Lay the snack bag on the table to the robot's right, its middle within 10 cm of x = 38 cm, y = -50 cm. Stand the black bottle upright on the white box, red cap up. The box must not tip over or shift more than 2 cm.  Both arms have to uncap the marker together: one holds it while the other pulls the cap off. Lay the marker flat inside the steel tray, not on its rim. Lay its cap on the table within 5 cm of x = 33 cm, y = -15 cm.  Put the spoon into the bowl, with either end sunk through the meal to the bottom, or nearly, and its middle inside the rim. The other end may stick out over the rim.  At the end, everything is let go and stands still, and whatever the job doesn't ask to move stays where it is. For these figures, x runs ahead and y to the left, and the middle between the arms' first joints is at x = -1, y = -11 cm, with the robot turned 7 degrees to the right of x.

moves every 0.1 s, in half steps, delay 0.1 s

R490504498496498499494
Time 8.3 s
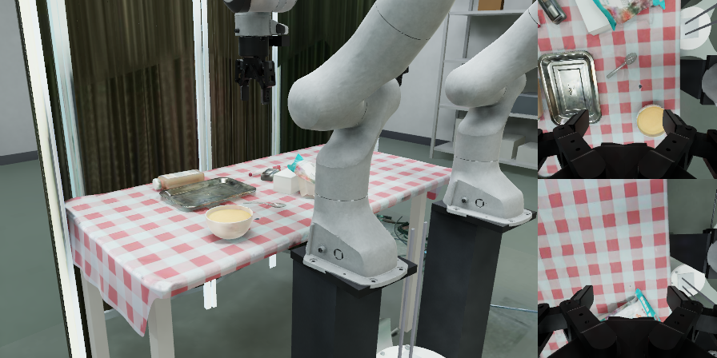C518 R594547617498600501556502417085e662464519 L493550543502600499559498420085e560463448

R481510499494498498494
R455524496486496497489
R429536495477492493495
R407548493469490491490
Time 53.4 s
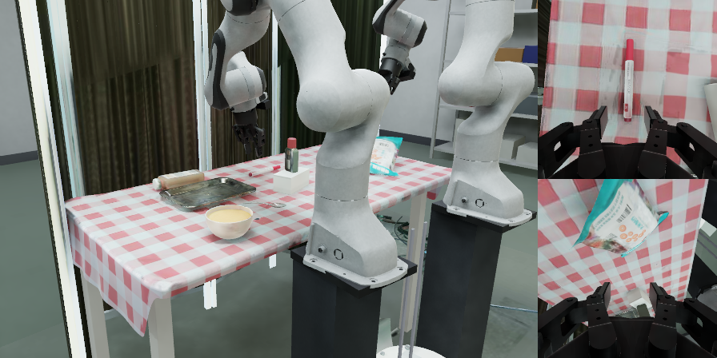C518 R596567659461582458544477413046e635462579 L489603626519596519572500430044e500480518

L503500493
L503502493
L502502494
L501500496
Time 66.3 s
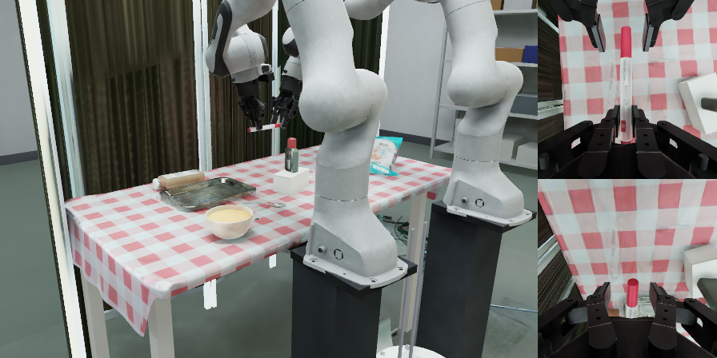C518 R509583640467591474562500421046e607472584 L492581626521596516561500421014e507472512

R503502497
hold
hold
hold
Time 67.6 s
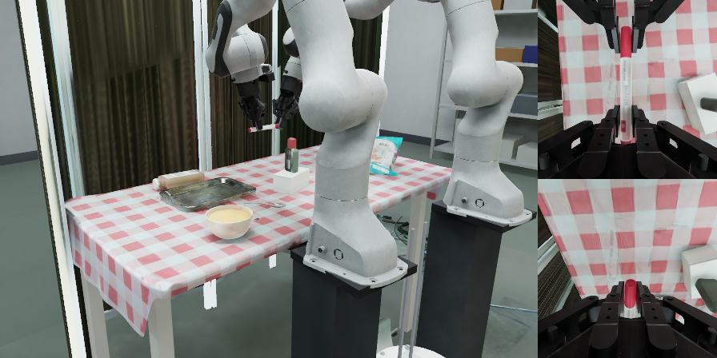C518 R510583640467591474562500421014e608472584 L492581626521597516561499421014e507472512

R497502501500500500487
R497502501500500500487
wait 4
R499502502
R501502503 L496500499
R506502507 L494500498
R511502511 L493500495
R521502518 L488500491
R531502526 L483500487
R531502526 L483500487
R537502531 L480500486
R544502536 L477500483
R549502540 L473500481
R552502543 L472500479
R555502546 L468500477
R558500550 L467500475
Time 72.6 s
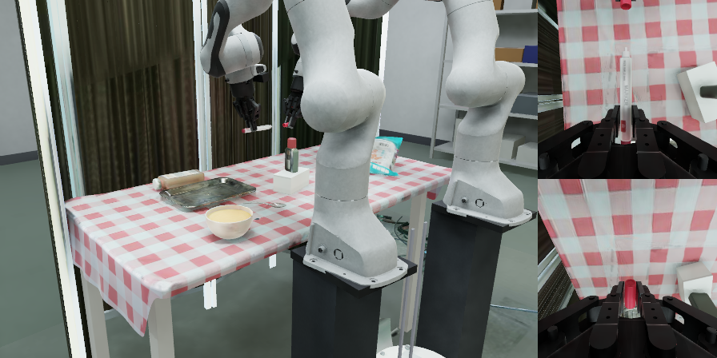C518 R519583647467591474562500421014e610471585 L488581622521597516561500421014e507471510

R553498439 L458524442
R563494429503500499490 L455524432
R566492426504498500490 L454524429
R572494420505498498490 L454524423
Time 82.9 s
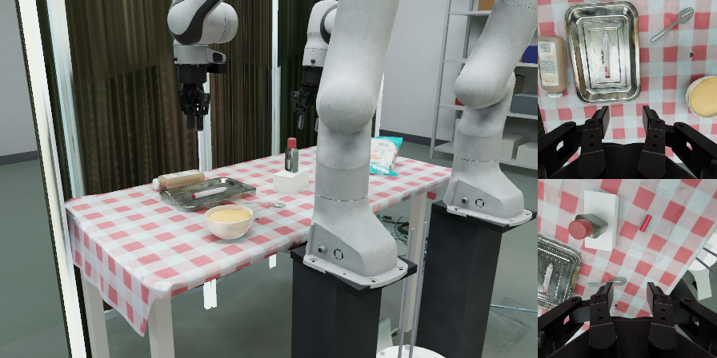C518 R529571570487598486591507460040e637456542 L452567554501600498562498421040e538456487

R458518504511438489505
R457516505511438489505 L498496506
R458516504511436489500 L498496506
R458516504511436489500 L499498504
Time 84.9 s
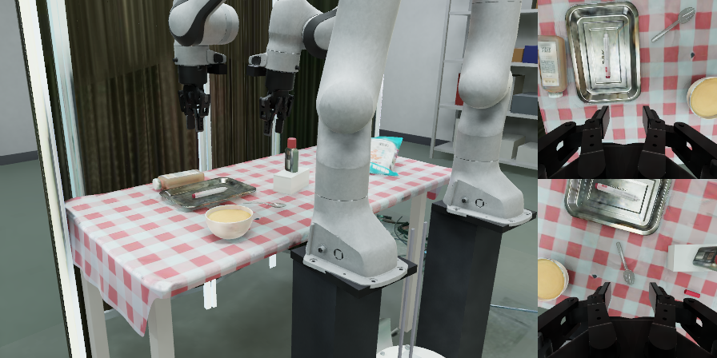C518 R504570555487599503553504585045e619459550 L452568554500600499562499421040e539456487

R438548505509448503500
R447578510507460503500
R455602513506470500500
R464602516503478499500
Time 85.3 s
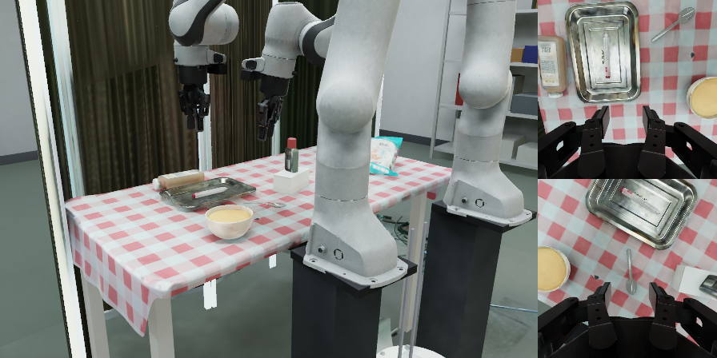C518 R499573552483598504535502594045e616460552 L452568554500600499562499421040e539456487

R472610517501486498500
R475606521501490498500
R478598524503494499500
R482590521
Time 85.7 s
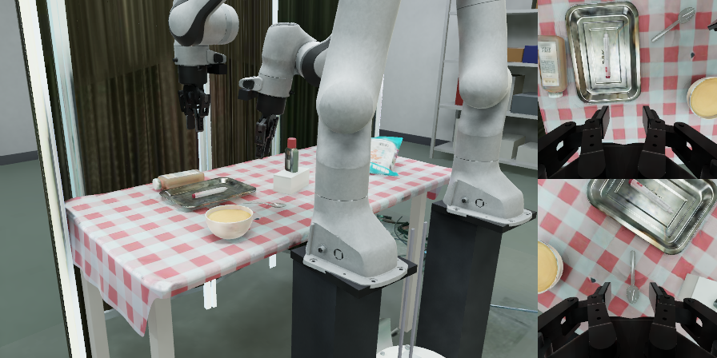C518 R497586552483598503527502596045e607464557 L452568554500600499562499421040e539456487

R484570520
R484562520
R483554522
R483550522
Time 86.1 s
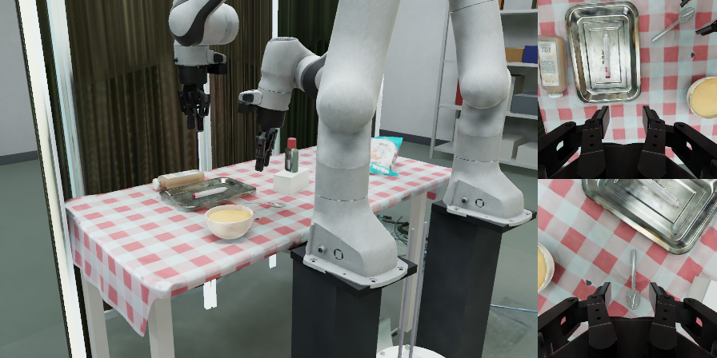C518 R497593552483598503527502596045e602466559 L452568554500600499562499421040e539456487

R483550522
R483550522
R483550522
R483550522
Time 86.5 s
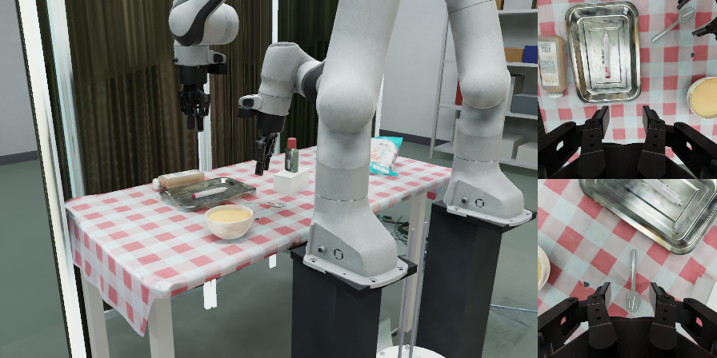C518 R497596552483598503527501596045e601467560 L452568554500600499562499421040e539456487

R483548522
R484542520
R484536520
R483530522
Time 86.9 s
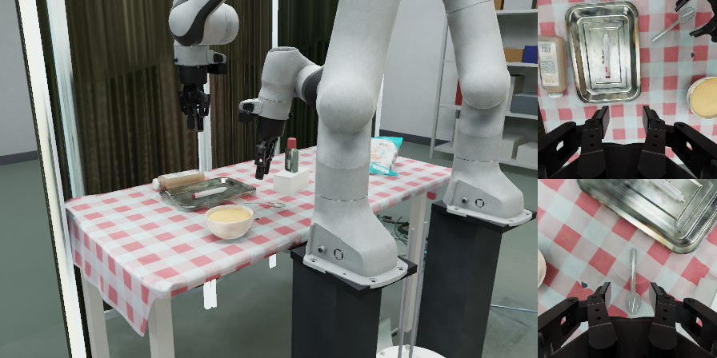C518 R497599552483598503527502596045e599468561 L452568554500600499562499421040e539456487

R483528522
R483528522
R484526520
R485522511
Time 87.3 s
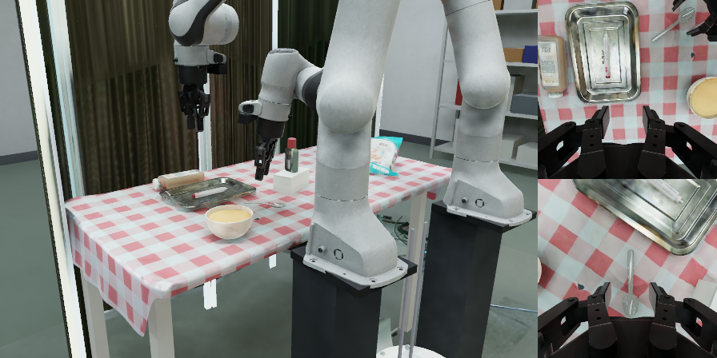C518 R496601553483598504527501596045e598469561 L452568554500600499562499421040e539456487

R488514504
R494504500
R499496497
R503492499
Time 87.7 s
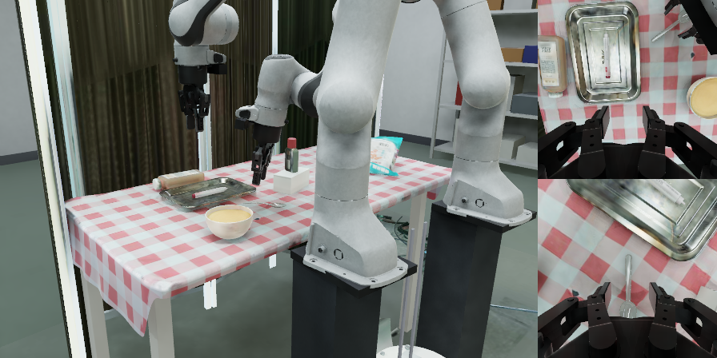C518 R494604555483599504526501597045e595472563 L452568554500600499562499421040e539456487

R504490500
R506492500
R506492500
R506492500
R506492500
R506492500
R508494501
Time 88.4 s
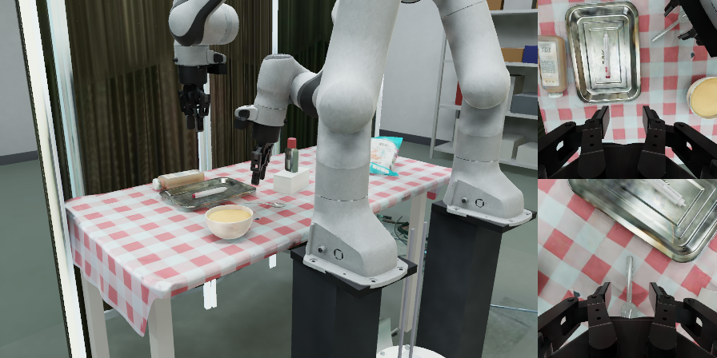C518 R494604554483598504526501597045e595472563 L452568554500600499562499421040e539456487

R508496501
R510500502
R511502500
R510502502
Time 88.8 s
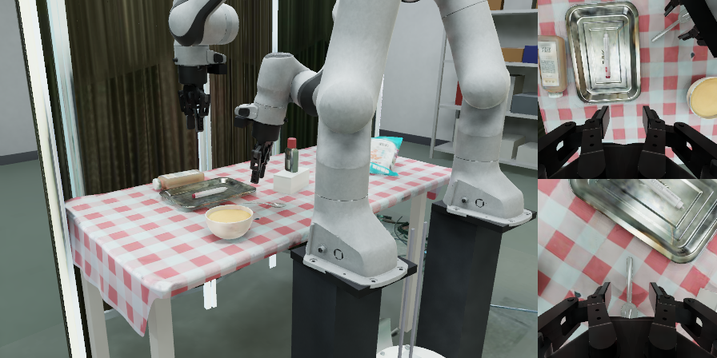C518 R494603554482598504526501597045e595471563 L452568554500600499562499421040e539456487

R506502500
hold
hold
hold
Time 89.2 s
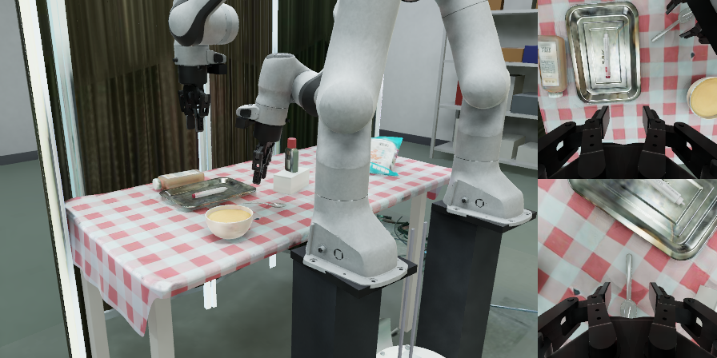C518 R495603554483598504526500597045e595471563 L452568554500600499562499421040e539456487

hold
R497506501
R497514503
R490532503
R486550503
R482566504
R477576500496502499500
R469576497
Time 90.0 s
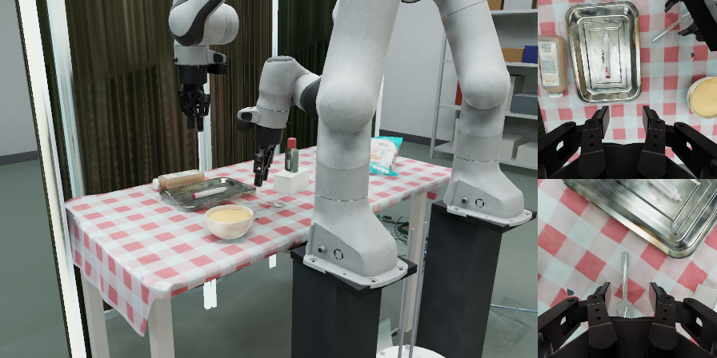C518 R496606555484599506526498596045e594472563 L452567554500600499562499421040e539456487

R465562496
R461554496
R460546498
R462542499
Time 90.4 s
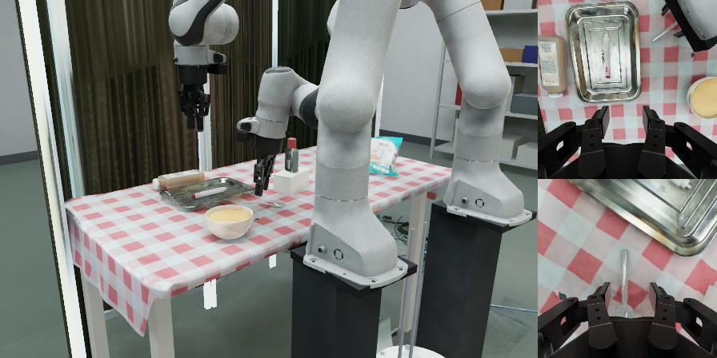C518 R496613555485599505527499596045e590475564 L452567554500600499562499421040e539456487

R465540497
R465540497
R467542498
R467540498
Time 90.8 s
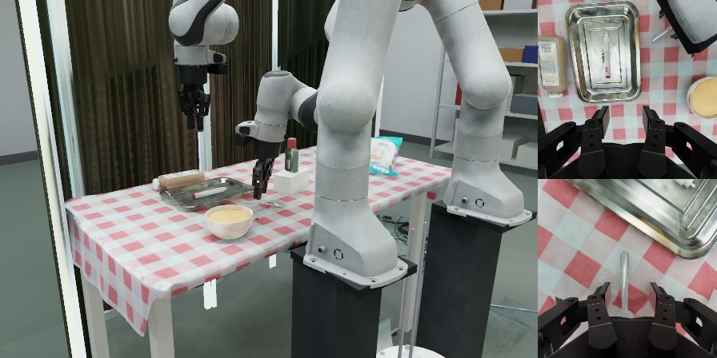C518 R495615556485599505527499596045e588477564 L452567554500600499562499421040e539456487

R467538496
R469534497
R469530497
R469526497
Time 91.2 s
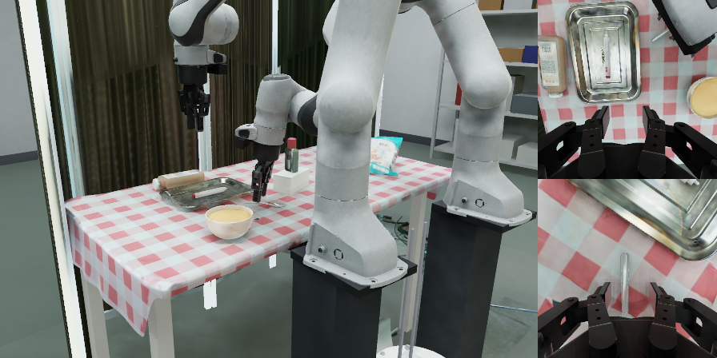C518 R495617556485599505527499596045e587478565 L452567554500600499562499421040e539456487

R471524498
R471524498
R471524498
R475524497
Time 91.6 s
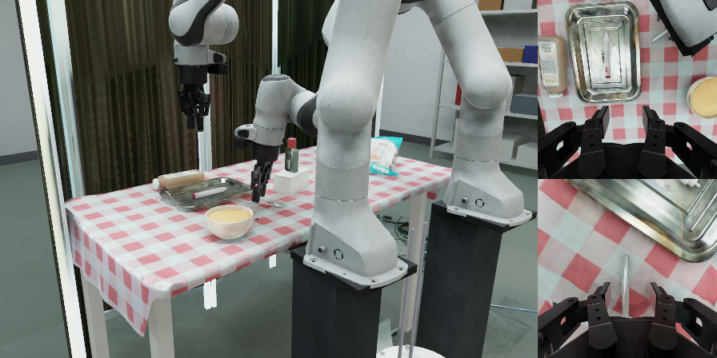C518 R494617556485599505527500596045e586479565 L452567554500600499562499421040e539456487

R482522497
R490514498
R496504500
R499496502
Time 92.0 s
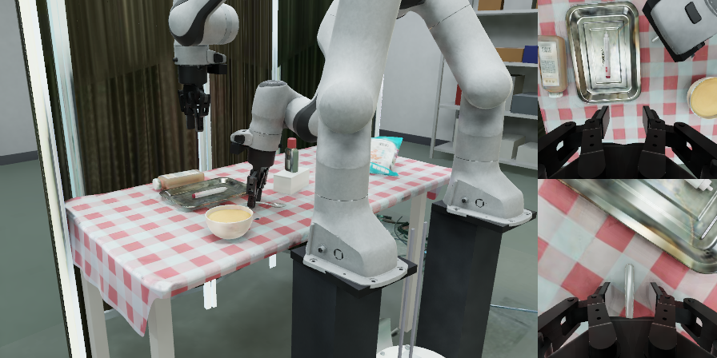C518 R491621555484599504527501596045e583482565 L452567554500600499562499421040e539456487

R502494501
R504494500
R504496500
R504496500
R504496500
R504496500
R504496500
R504496500
R504496500
R504496500
R504496500
R504496500
R504496500
R504496500
R504496500502500501460
R504496500502500501460
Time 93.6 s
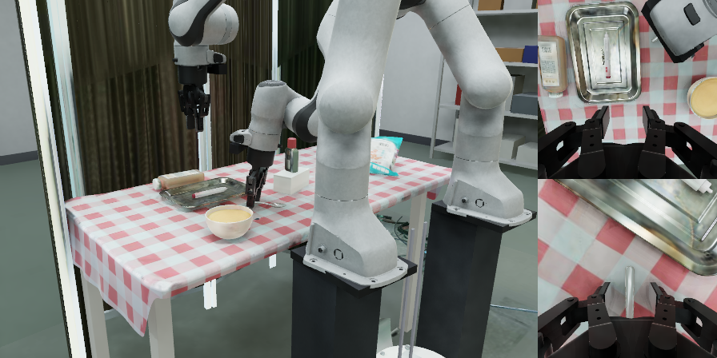C518 R490621555484599504527501596045e583482565 L452568554500600499562499421040e538456487

R506496500500500500460
R506500500500500500472
R504502500500500500488
R502502501500500500491
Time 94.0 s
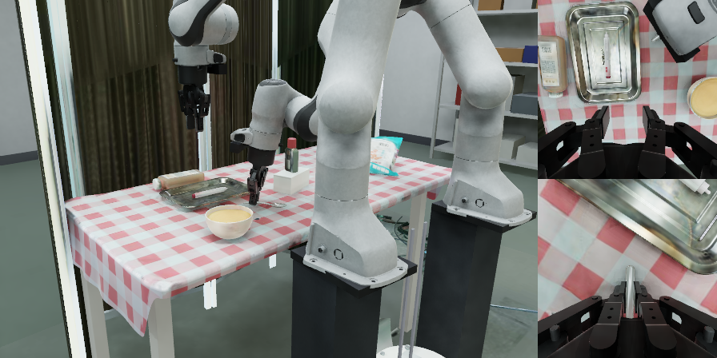C518 R491620555483599504526500596009e584481565 L452568554500600499562499421040e538456487

R500502500500500500491
R499502502500500500491
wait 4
R499492502
R499484502
R500456500
R500430500
R498398489499496504491
R498374478496490505491
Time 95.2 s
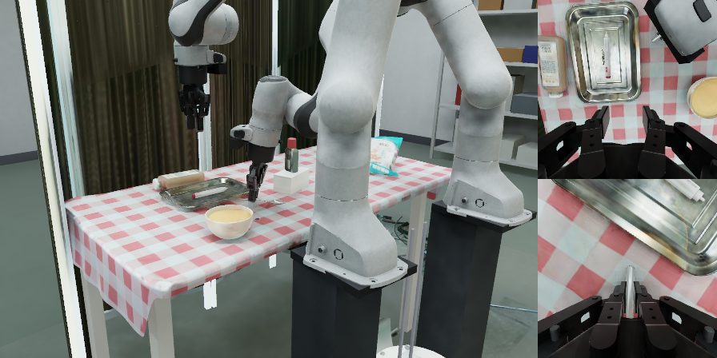C518 R490616555482598505526500596009e586479564 L452568554500600499562499421040e538456487

R494368459494480511491
R492372446493472514491
R488400434493466519491
R486424424492462522491
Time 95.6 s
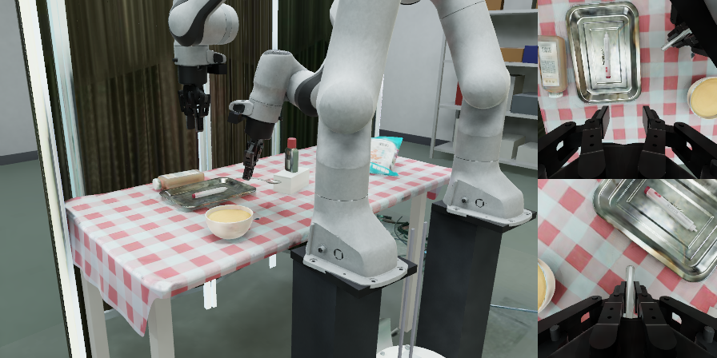C518 R487600550475597502520503598009e594472563 L452568554500600499562499421040e538456487

R489458445492470516491
R484480441491468518491
R476492438490466522491
R466494425490460528491
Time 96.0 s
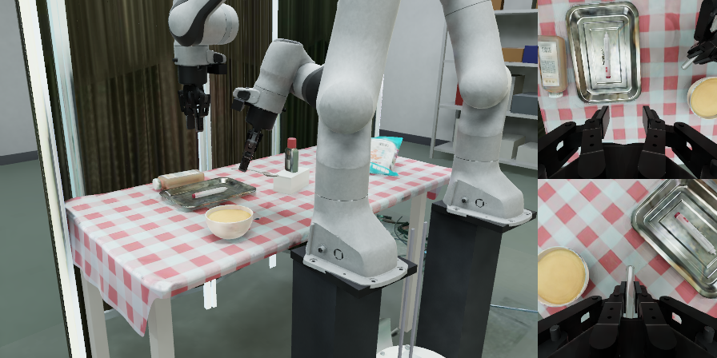C518 R485591540466594496504506600009e598469561 L452568554500600499562499421040e538456487

R461500415489456530491
R454506410488454532491
R451510409488454532491
R446510409488454532491
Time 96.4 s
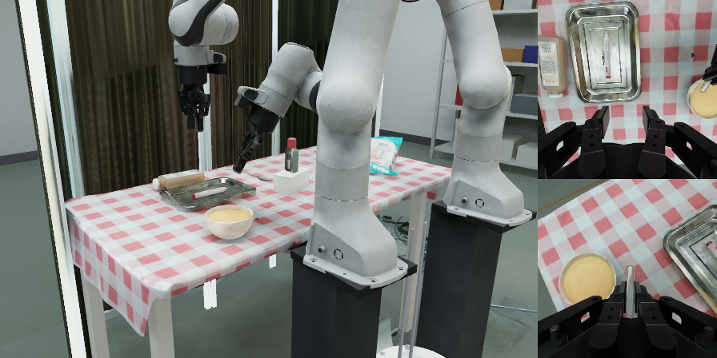C518 R481588527453586483481509598009e595471562 L452568554500600499562499421040e538456487

R443510408488454532491
R436504408489454534491
R429498409489454534491
R425492410489454536491
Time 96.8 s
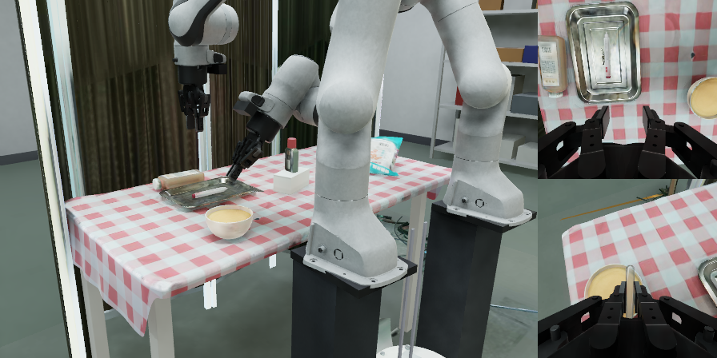C518 R478589513446578468459509591009e589477566 L452568554500600499562499421040e538456487

R422486411489454536491
R425490421487458536491
R426496434487464534491
R434520458488472527491
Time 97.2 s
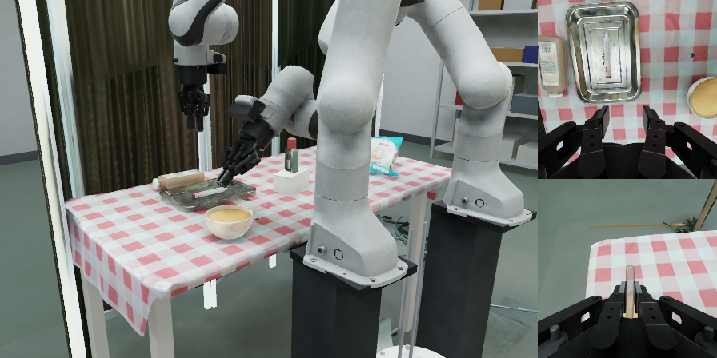C518 R474588499444568453438505579009e581486571 L452568554500600499562499421040e538456487

R445538475489480524491
R455552494491488518491e452594531
R463554508493494512491
R467552515497498509491
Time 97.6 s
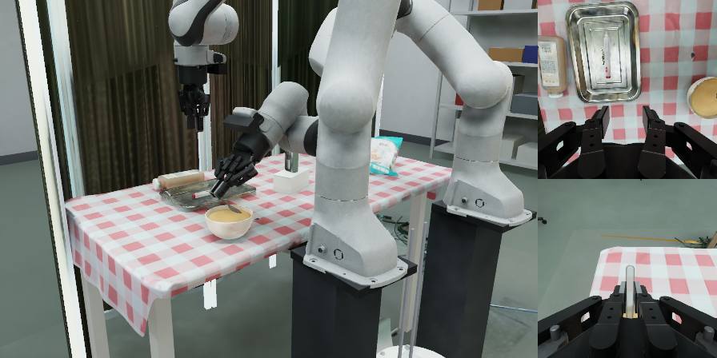C518 R472592494445562444431503572009e576496575 L452568554500600499562499421040e538456487

R467542515498500510491
R467530513500500511491
R467524509501500509491
R467520509501500509491
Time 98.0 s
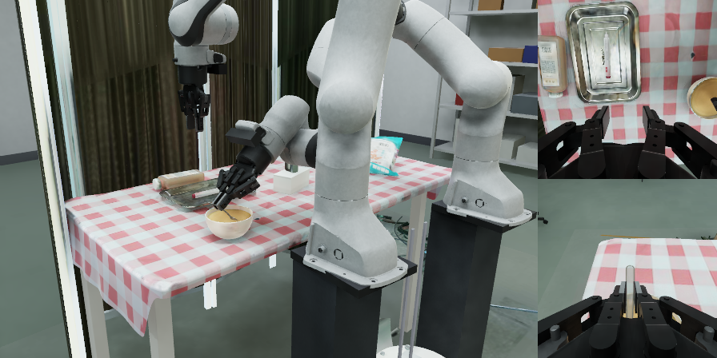C518 R473601495445561443430503571009e573501576 L452568554500600499562499421040e538456487

R465514508499500508491
R466514511499500508491
R465516513499500508491
R467518513499500508491
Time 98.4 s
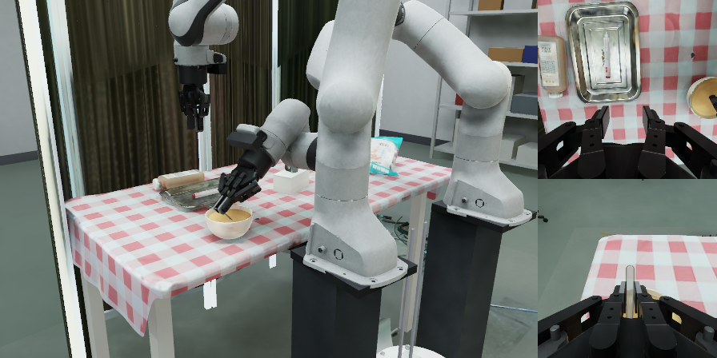C518 R474603496445561443430503571009e572502575 L452568554500600499562499421040e538456487

R465516513499500508491
R464512510499500508491
R464510510501500509491
R466510511501500509491
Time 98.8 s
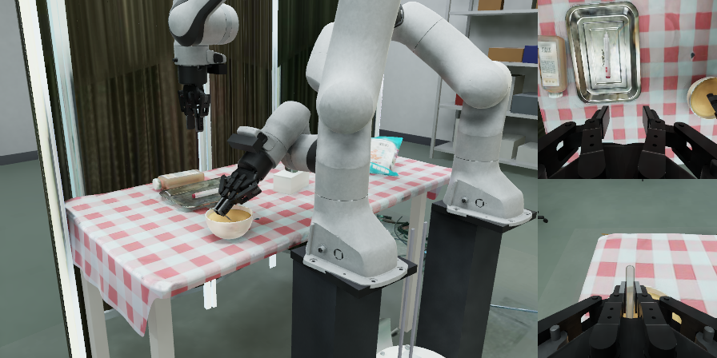C518 R473604496445561443430503571009e572503575 L452568554500600499562499421040e538456487

R466510511501500509491
R469508508500500506491
R474504505
R483500500
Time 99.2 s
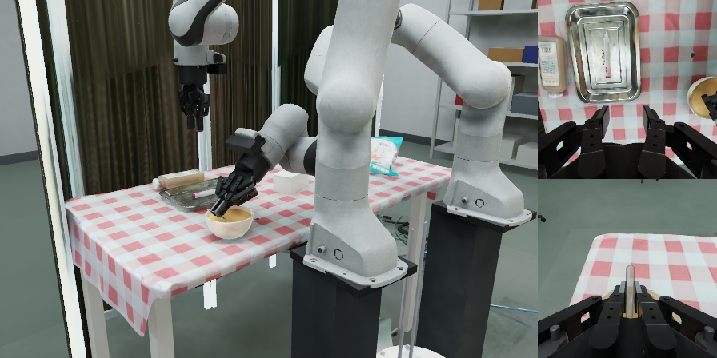C518 R471605497443560443430501571009e571506576 L452568554500600499562499421040e538456487

R492498499
R499496497
R503496499
R504496500
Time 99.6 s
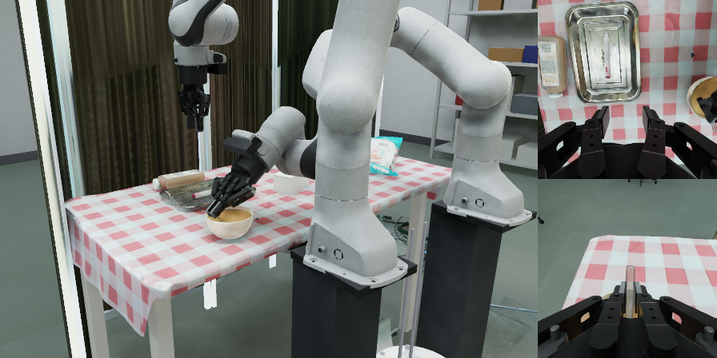C518 R469606497442559443430500571009e570508576 L452568554500600499562499421040e538456487

R506496500
R506496502
R506498502
R505498504
R505500504
R506500502
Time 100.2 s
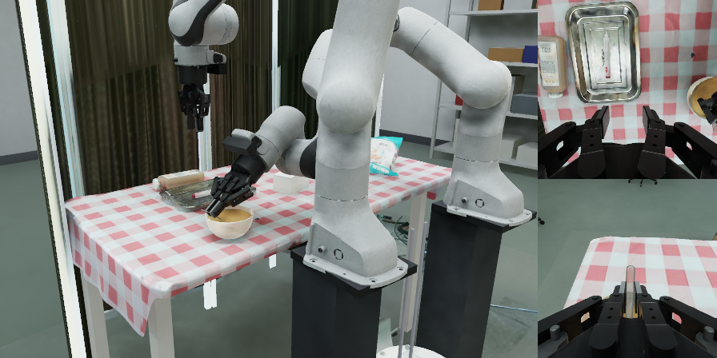C518 R468605497442558443430500571009e570508576 L452568554500600499562499421040e538456487

R506500500
R506500500
R506498500
R506498500
R506498500
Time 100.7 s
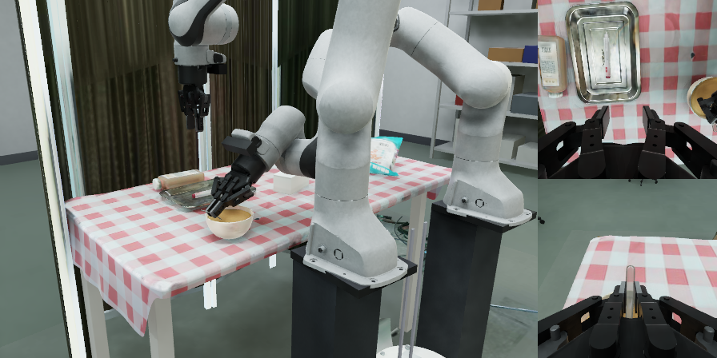C518 R469605497443559443430500571009e570508576 L452568554500600499562499421040e538456487

R504498501
R502498501
R501496503
R501496503
R501496503500502500531
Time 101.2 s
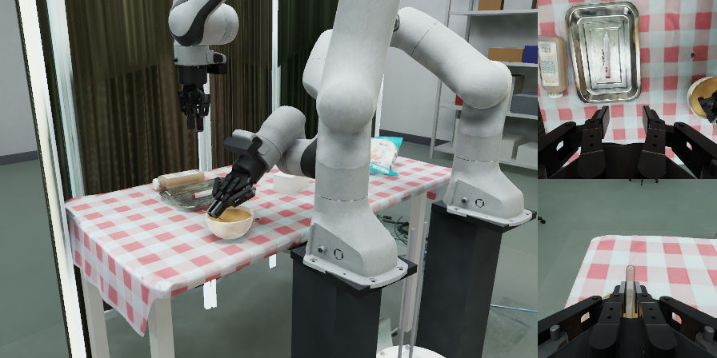C518 R469606497443559443429501571009e570508576 L452568554500600499562499421040e538456487

R501496503500502500531
R501496503500502500531
R499498502500502500520
R499500502500502500507
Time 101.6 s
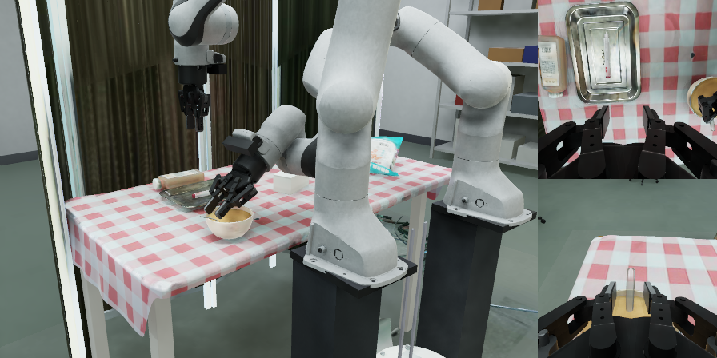C518 R469605497443559443429500571037e570507576 L452568554500600499562499421040e538456487

hold
hold
hold
R497500497
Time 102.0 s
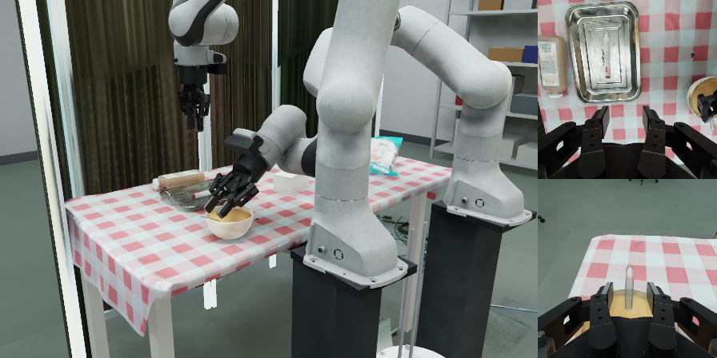C518 R470605498443559443429500571040e571507576 L452568554500600499562499421040e538456487

R497500497
R497500497
R496500499
R500492504
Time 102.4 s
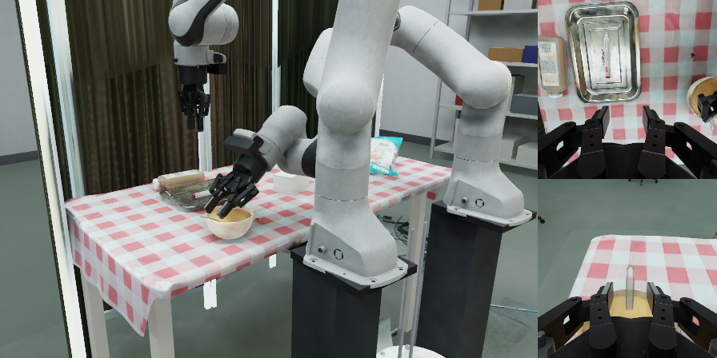C518 R470605497443559443429500571040e570507576 L452568554500600499562499421040e538456487

R505486508
R516470521500500500505
R529456530500500500505
R542430541500500500515
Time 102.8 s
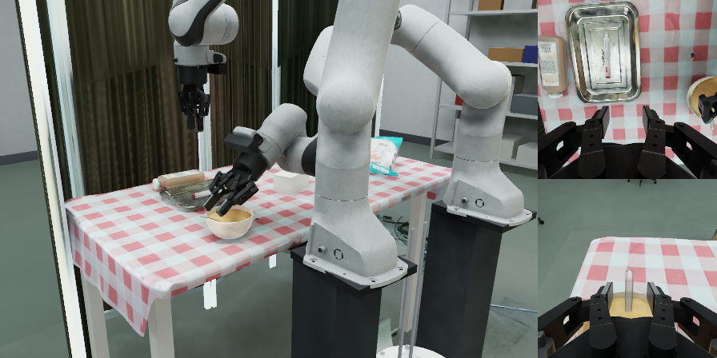C518 R469604497442559443430500571041e571506576 L452568554500600499562499421040e538456487

R551406547501498498510
R554384544501496498514
R554374539503496499505
R547384535505496498505
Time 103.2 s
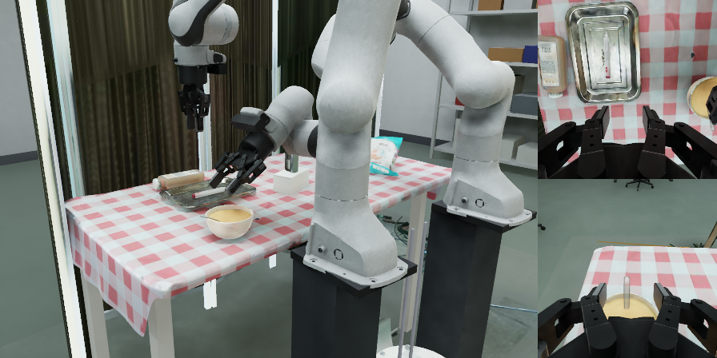C518 R473592502441557443431501573056e577498581 L452568554500600499562499421040e538456487

R541398528505496498500
R530436518505494498500
R519466511504496500500
R510488508e515502523
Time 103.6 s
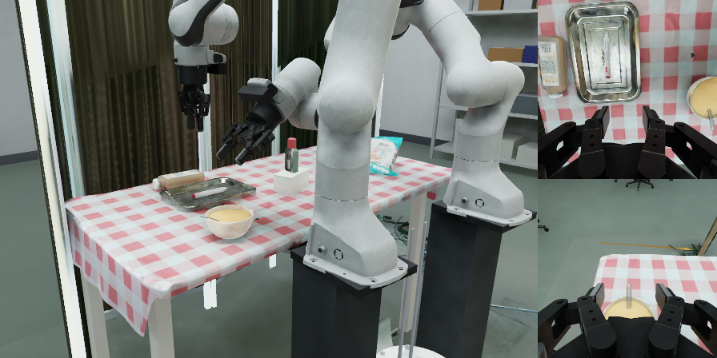C518 R478576506442559443431502573060e589489589 L452568554500600499562499421040e538456487

R504498506
R502496505503496503500
R497494507503496503500
R497494509
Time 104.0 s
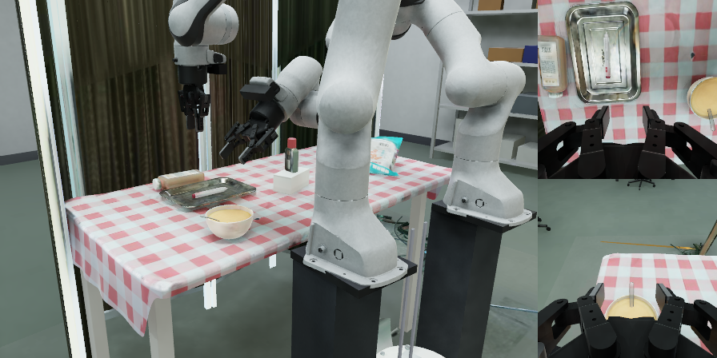C518 R480576506443559443430502572060e591488590 L452568554500600499562499421040e538456487

R492492510
R490492505
R490494498
R492496493
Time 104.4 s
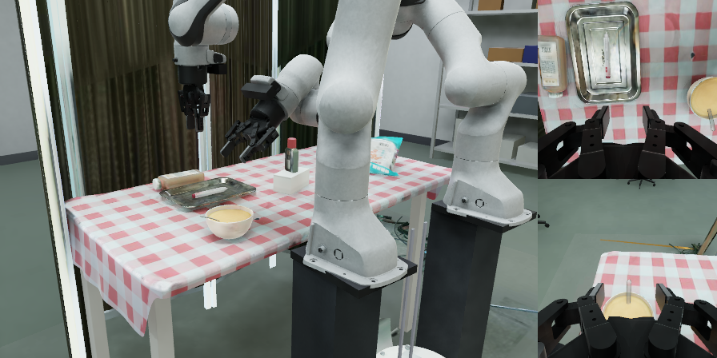C518 R480575508443560444430500571060e592488591 L452568554500600499562499421040e538456487

R495500492
R496502492
R498504495
R498504495
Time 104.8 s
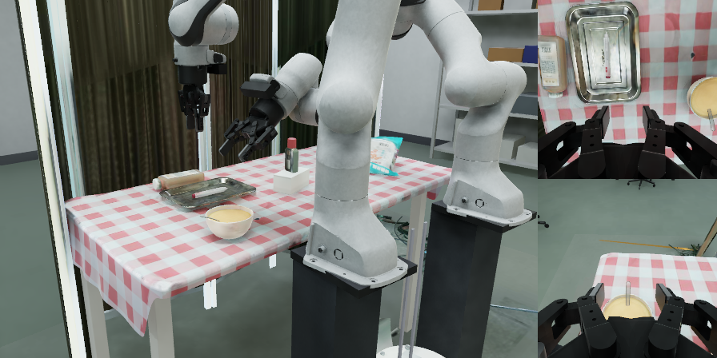C518 R480574508443560444430500571060e592488592 L452568554500600499562499421040e538456487

R499504497
hold
hold
hold
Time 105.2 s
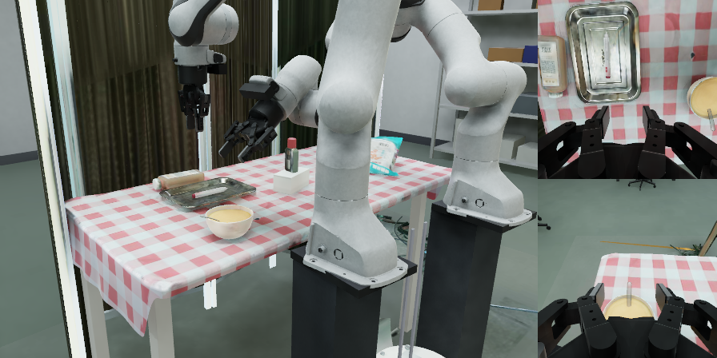C518 R479575507443559443430502571060e591490593 L452568554500600499562499421040e538456487

hold
hold
hold
hold
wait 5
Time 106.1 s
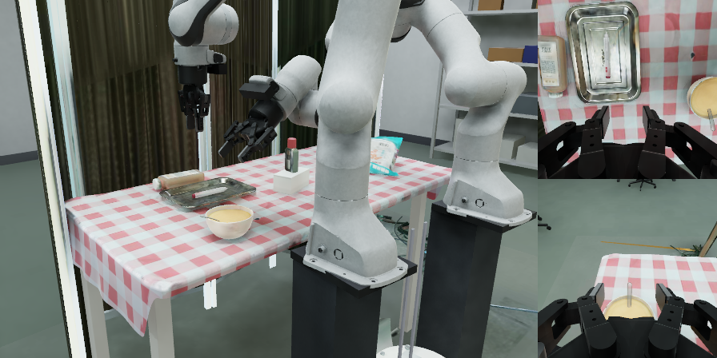C518 R479575507443559443430501571060e591490593 L452568554500600499562499421040e538456487

hold
hold
hold
hold
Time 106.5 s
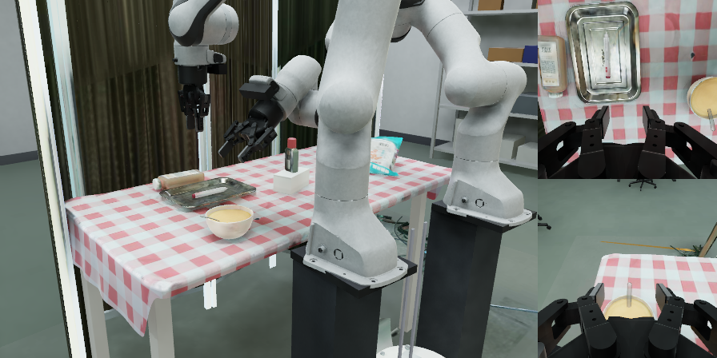C518 R479575507443559443430501571060e591490593 L452568554500600499562499421040e538456487

hold
